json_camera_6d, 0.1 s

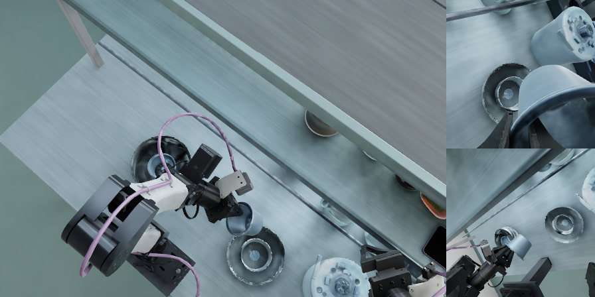R 269 225 761, -10 -29 95, 25 92 31, 90. L 35 153 1043, 68 41 61, 30 61 -73, 11. Camera 1305, 0 -31 -95
{"right": {"position": [0.269, 0.225, 0.761], "rotation": [0.963, -0.270, 0.018, 0.252, 0.918, 0.306], "gripper": 0.090}, "left": {"position": [0.035, 0.153, 1.043], "rotation": [0.672, -0.680, -0.294, 0.296, 0.611, -0.734], "gripper": 0.011}}

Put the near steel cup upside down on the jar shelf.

{"right": {"position": [0.259, 0.222, 0.763], "rotation": [0.977, -0.201, 0.068, 0.161, 0.913, 0.375], "gripper": 0.090}, "left": {"position": [0.065, 0.159, 1.011], "rotation": [0.588, -0.728, -0.353, 0.212, 0.560, -0.801], "gripper": 0.000}}
